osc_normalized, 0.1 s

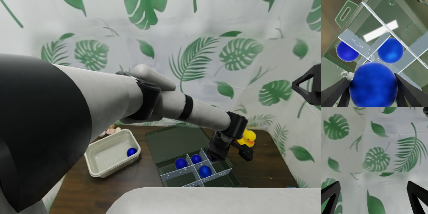R 319 -259 516, 79 -2 -61, 2 100 0, 89. L 378 -153 129, 0 2 -100, -88 48 1, 53. Base. Camera 62 60 708, 71 0 -71, 1 -100 0

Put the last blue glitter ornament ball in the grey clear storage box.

[0.000, 0.000, 0.000, 0.000, 0.000, 0.000, -0.98, 0.015, -0.014, -0.012, 0.005, -0.004, 0.022, -0.07, 0.000, 0.000, 0.000]
